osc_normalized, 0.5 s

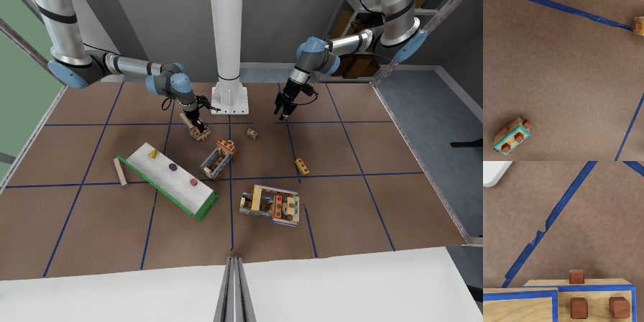R 290 -194 73, 1 2 -100, 80 60 2, 78. L 330 255 215, 35 -28 -89, 93 25 28, 57. Camera 857 1 809, -41 7 -91, 6 100 5

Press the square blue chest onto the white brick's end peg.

[0.000, 0.000, 0.000, 0.000, 0.000, 0.000, 0.15, -0.018, -0.140, 0.011, 0.001, -0.090, -0.261, -0.32]
